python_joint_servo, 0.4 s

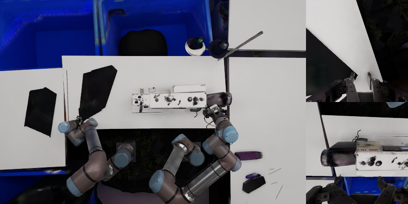R joints 45 -126 111 -94 -70 -42, 374 -337 409, 45 3 -89, -1 100 3, 87. L joints 130 -77 129 -142 -90 -31, 248 655 13, 0 0 -100, -95 32 0, 35. Camera 400 56 1696, 1 -1 -100, -1 -100 1
right.servo_j([0.781, -2.193, 1.943, -1.636, -1.230, -0.727])
right.gripper.move(0.087)
left.servo_j([2.270, -1.347, 2.257, -2.472, -1.573, -0.538])
left.gripper.move(0.035)

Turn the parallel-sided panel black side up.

left.servo_j([2.270, -1.353, 2.255, -2.463, -1.573, -0.538])
left.gripper.move(0.000)
